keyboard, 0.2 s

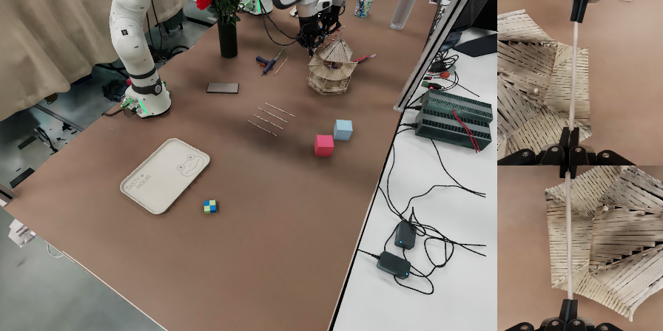R 262 674 1092, 24 97 -1, 86 -22 -47, 3. L 331 686 1215, -21 88 -43, -89 1 46, 4. Camera 858, -2 81 58, 100 2 0

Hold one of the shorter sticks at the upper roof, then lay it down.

R> x3 L> x4
